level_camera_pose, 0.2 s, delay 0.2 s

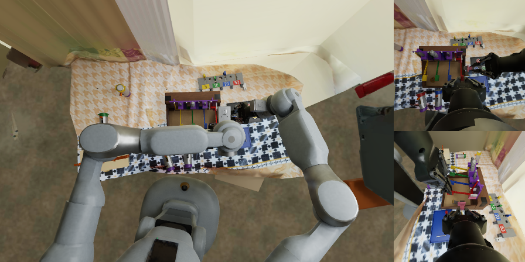R 137 982 169, -58 81 -2, -3 0 100, 16. L 89 932 126, 0 97 25, 100 0 3, 13. Camera 1082, 0 99 11, 100 0 0
R534745292442581498497500600016 L522733282500597525600500503013

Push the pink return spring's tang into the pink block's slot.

R534744303438578499497499600000 L522733282500597525600500503009
